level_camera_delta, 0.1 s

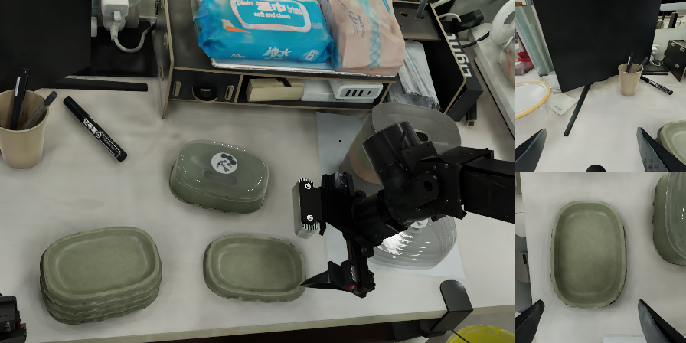R 226 722 465, -52 85 2, -3 -4 100, 87. L -195 629 319, -29 13 95, 96 4 29, 88. Camera 772, 17 76 62, 98 -21 0

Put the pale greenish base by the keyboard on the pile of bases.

R496509494497500500501 L500500500500500500500
